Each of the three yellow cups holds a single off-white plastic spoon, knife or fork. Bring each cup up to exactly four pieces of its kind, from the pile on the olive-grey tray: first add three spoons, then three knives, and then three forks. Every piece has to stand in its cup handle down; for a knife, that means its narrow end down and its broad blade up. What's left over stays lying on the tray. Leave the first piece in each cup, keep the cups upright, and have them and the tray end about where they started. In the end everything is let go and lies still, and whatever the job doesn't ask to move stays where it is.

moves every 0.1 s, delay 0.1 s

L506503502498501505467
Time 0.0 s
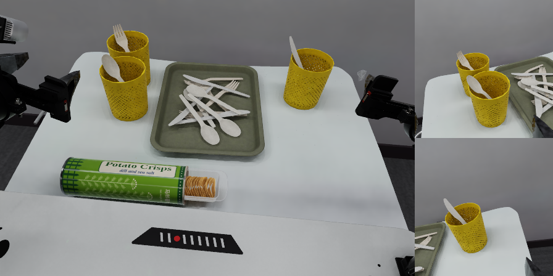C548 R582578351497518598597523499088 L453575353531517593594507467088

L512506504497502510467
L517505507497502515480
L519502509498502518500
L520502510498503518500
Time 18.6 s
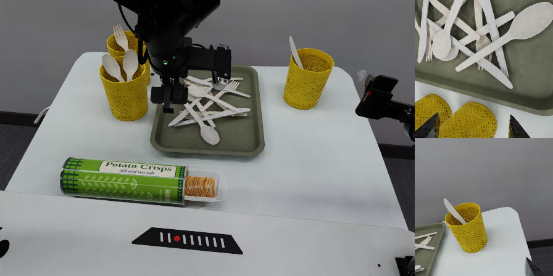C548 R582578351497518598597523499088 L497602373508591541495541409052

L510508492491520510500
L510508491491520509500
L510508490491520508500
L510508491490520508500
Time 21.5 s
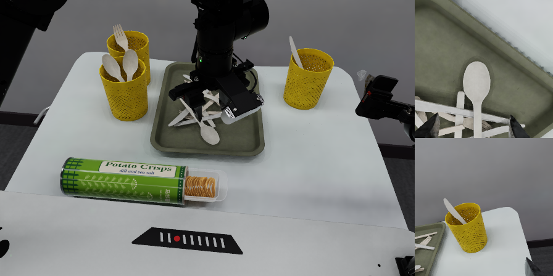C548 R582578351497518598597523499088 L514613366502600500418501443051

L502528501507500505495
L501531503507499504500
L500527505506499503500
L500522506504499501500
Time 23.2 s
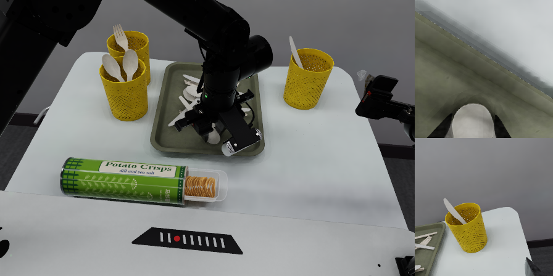C548 R582578351497518598597523499088 L515628366497600508417502445030

L496472502502495499490
L495461504505490498490
L494463505507486496490
L490470504507483495490
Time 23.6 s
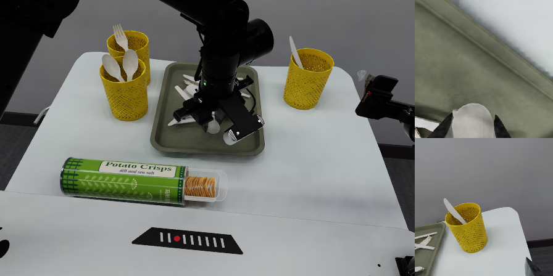C548 R582578351497518598597523499088 L514619367498599511421505439030

L491476504507483495490
L494477506507484494490
L495480506507486494490
L496482505506488495490
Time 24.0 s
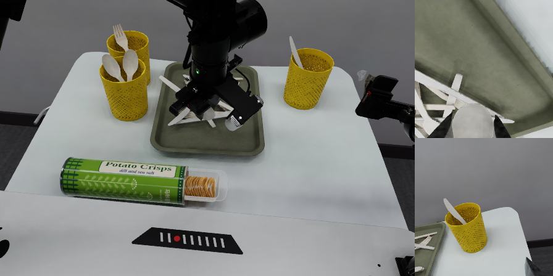C548 R582578351497518598597523499088 L511611368501598518434514426030

L498488505504492497490
L499492504502496498490
L499495502
L500495502
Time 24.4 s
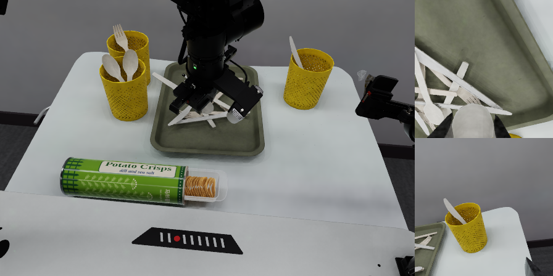C548 R582578351497518598597523499088 L510609369502598522440519422030

L501495502
L501495502
L500496502
L500497501
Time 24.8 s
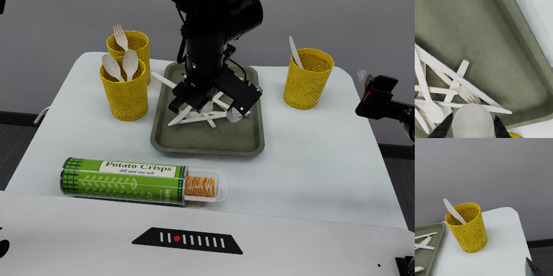C548 R582578351497518598597523499088 L510608369503598522441519422030

L501498501
hold
hold
hold
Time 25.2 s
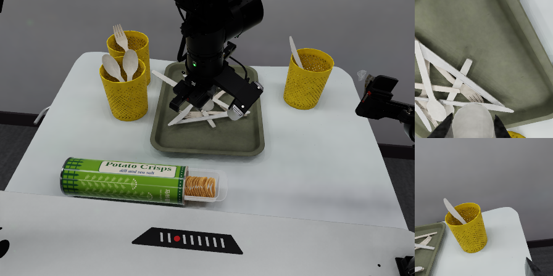C548 R582578351497518598597523499088 L510607369503597523441520422030

hold
L497496501502496497490
L495491502504493494490
L494484505507489490490
L494481506509486488490
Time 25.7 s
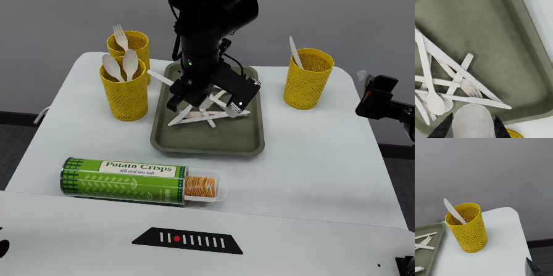C548 R582578351497518598597523499088 L508605369506596526447525419030

L493481507509485486490
L493481507508484485490
L493481508507485484490
L493480507507485484490
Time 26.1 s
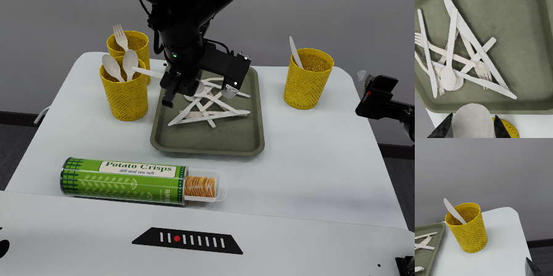C548 R582578351497518598597523499088 L505598371516591538468541414030

L493481507507486483490
L494481507507486483490
L493481508506487482490
L493481508506487481490
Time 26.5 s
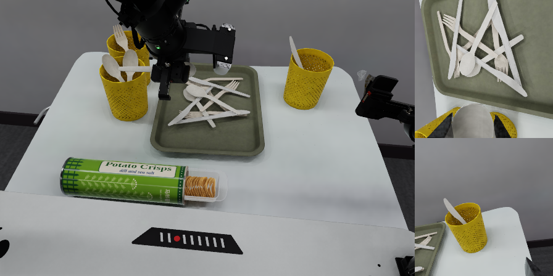C548 R582578351497518598597523499088 L500590374526583549494552415030

L492481508505488481490
L492481508505488481490
L491481508505489480490
L491481508505490479490
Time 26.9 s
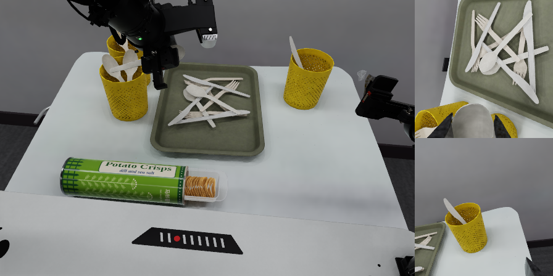C548 R582578351497518598597523499088 L496583376534573559520556419030

L491481509504490479490
L491481509504491479490
L489481509504491479490
L488481509504492478490
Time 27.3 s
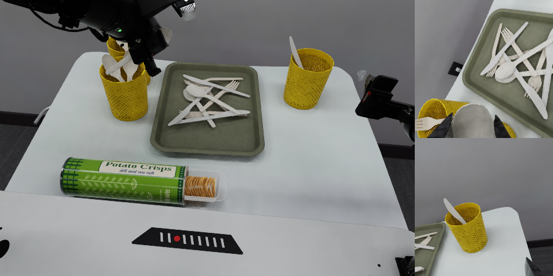C548 R582578351497518598597523499088 L490577379542561567544551426030

L487482510503493478490
L487482510503494478490
L486482511503494478490
L485482511504495477490
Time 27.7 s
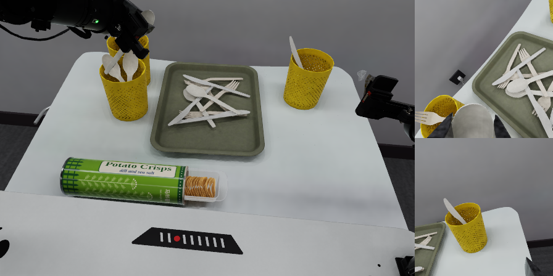C548 R582578351497518598597523499088 L484572383548548574564539433030

L484482510503496477490
L484482510503496477490
L485483510503497478490
L485486509503498478490
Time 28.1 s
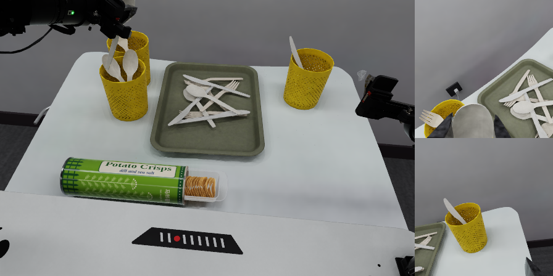C548 R582578351497518598597523499088 L476567387552533579577521440030

L488494507502499481490
L491501506502500484490
L494515504501501489490
L496524502501501493490
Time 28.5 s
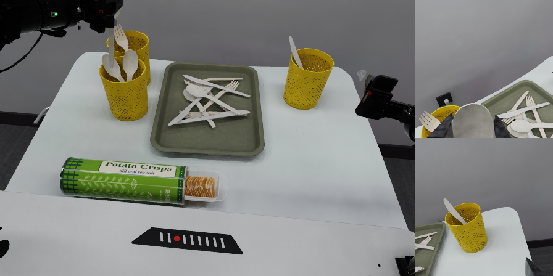C548 R582578351497518598597523499088 L471567390555521581582503443030

L499531500501501497490
L501531500
L501530500
L501516500503501500490
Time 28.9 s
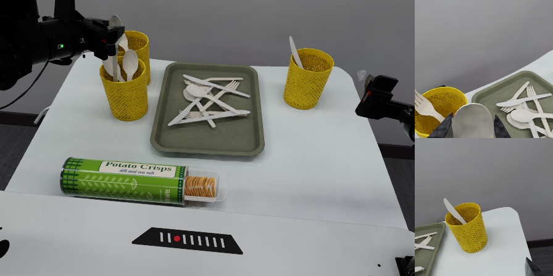C548 R582578351497518598597523499088 L470581390556521580582499443030

L501512500503501500490
L501515500
L501518499
L501513499502501500490
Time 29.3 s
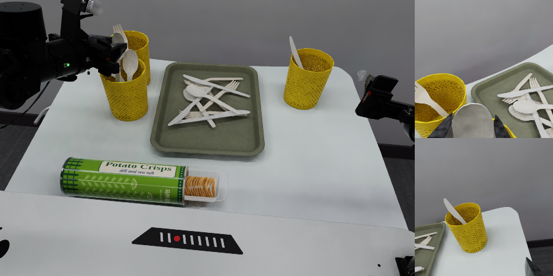C548 R582578351497518598597523499088 L470589390556521580582499443030

L501508499
L501507499
L501506499
L501506499501501501490
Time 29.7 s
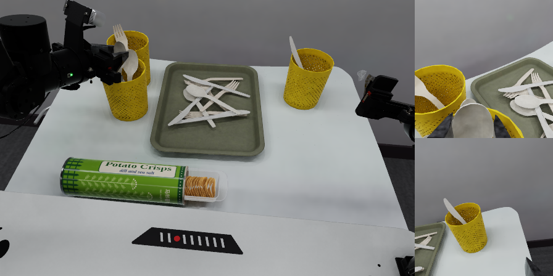C548 R582578351497518598597523499088 L470593390556521580582499443030

L500506499
L500507498
L501506499
L501502499
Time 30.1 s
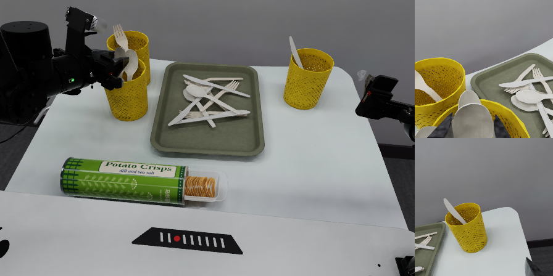C548 R582578351497518598597523499088 L469596390555522580583499444030

hold
L501499499
hold
L501499499
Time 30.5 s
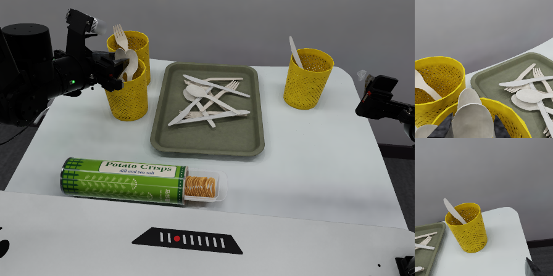C548 R582578351497518598597523499088 L469597390555522580583499444030

hold
hold
hold
hold
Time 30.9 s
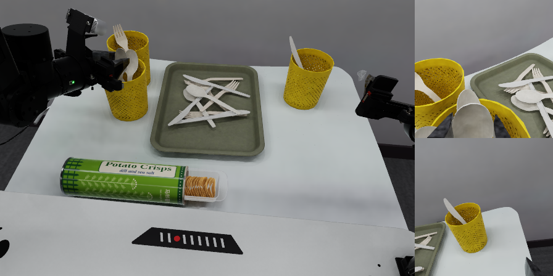C548 R582578351497518598597523499088 L470596390556521580582500443030

L500501499500500500514
L500500500500500500509
L500500500500500500507
hold
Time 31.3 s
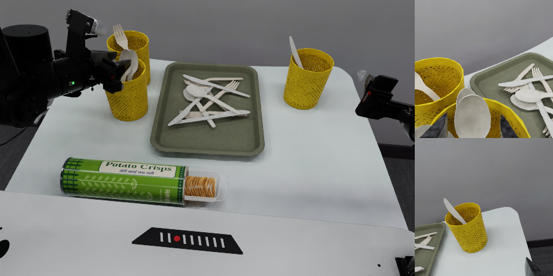C548 R582578351497518598597523499088 L470596390556521580582500443038

hold
hold
L496493494499500501500
L491486487497500502500
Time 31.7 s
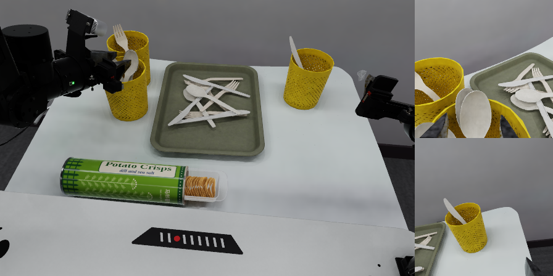C548 R582578351497518598597523499088 L469596389556521580582500443038

L487481480495500502500
L486481475492500503500
L493488480488500501500
L500496486485499499500
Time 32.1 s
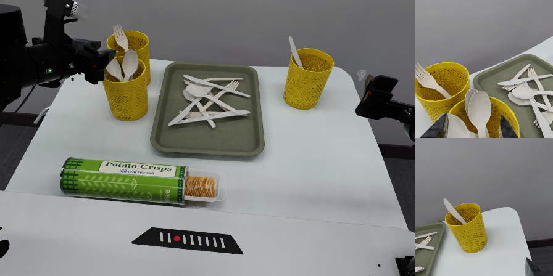C548 R582578351497518598597523499088 L465586383555525580582500443038

L509506494481497496500
L514507500480495494500
L517510504479493493500
L518510506479491493500
